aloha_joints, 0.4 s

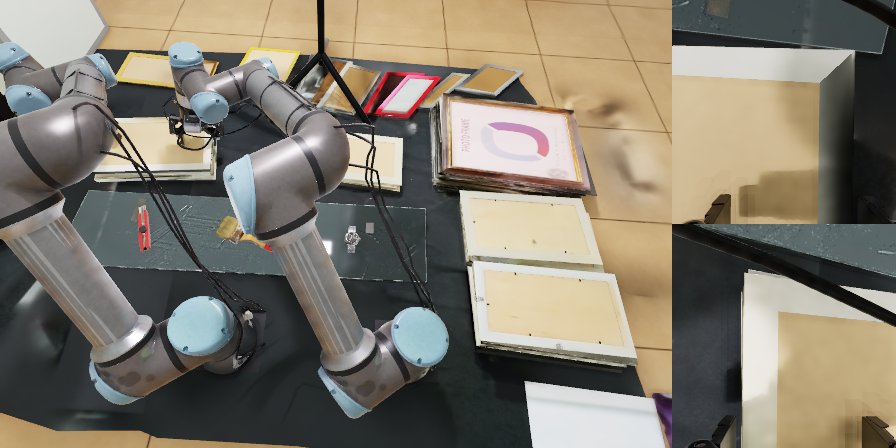R joints 125 -41 57 -112 -79 25, 571 394 72, -4 20 -98, -16 97 20, 88. L joints 123 -51 73 -107 -101 24, 554 671 76, 3 -20 -98, -16 97 -20, 88. Camera -142 -40 940, 46 0 -89, 4 -100 2
[2.140, -0.886, 1.269, -1.873, -1.758, 0.414, 1.00, 2.178, -0.711, 1.002, -1.948, -1.388, 0.444, 1.00]

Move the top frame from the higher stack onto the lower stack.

[2.140, -0.885, 1.273, -1.876, -1.756, 0.413, 1.00, 2.179, -0.709, 1.001, -1.948, -1.388, 0.443, 1.00]
